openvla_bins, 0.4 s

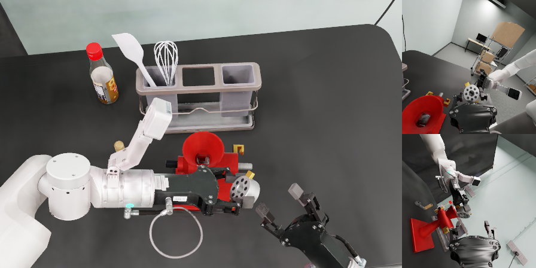R 122 107 679, -66 -75 1, 54 -48 -69, 70. L 60 87 683, 98 4 19, 14 57 -81, 46. Camera 841, 0 -49 -87

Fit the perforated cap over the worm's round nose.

128 128 129 128 129 128 255 134 117 123 122 138 121 2
